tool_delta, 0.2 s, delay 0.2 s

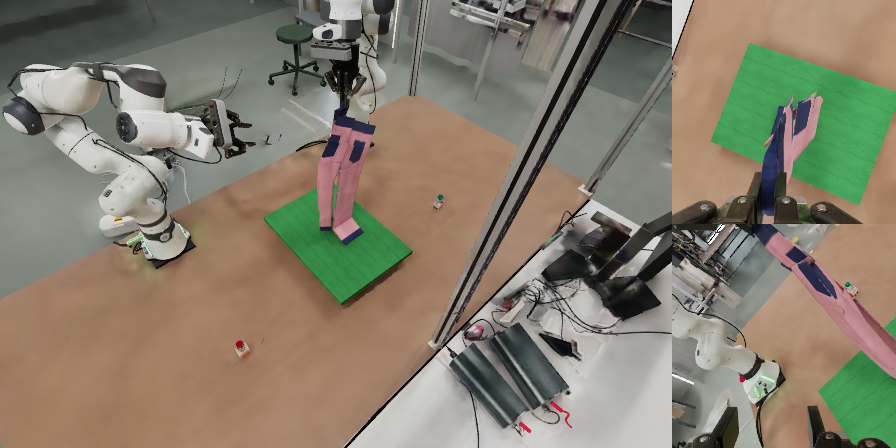R -255 657 912, 63 49 60, 20 64 -74, 52. L 28 605 1006, -1 97 -26, -86 12 49, 12. Camera 1219, 0 76 65, 100 0 0

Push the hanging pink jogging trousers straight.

R501555496500500500490 L508502504527480566488
